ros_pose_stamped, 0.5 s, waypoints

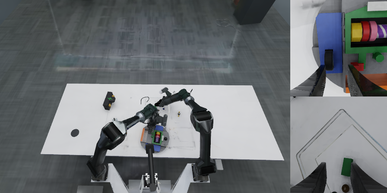R 447 -62 68, 8 73 -68, 70 -53 -49, 31. L 269 -20 83, -2 -4 -100, -98 21 1, 28. Camera -110 8 1059, 53 2 -85, 1 -100 -2
right_pose: {position: {x: 0.4473, y: -0.0622, z: 0.0676}, orientation: {x: -0.855, y: -0.332, z: -0.182, w: 0.355}}
right_gripper: {position: 0.0314}
left_pose: {position: {x: 0.2689, y: -0.0203, z: 0.0825}, orientation: {x: 0.628, y: -0.778, z: 0.011, w: 0.022}}
left_gripper: {position: 0.0282}

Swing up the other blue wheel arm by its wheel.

right_pose: {position: {x: 0.4471, y: -0.0621, z: 0.0676}, orientation: {x: -0.855, y: -0.331, z: -0.182, w: 0.355}}
right_gripper: {position: 0.0319}
left_pose: {position: {x: 0.1394, y: 0.0085, z: 0.1013}, orientation: {x: 0.630, y: -0.776, z: 0.020, w: 0.021}}
left_gripper: {position: 0.0278}
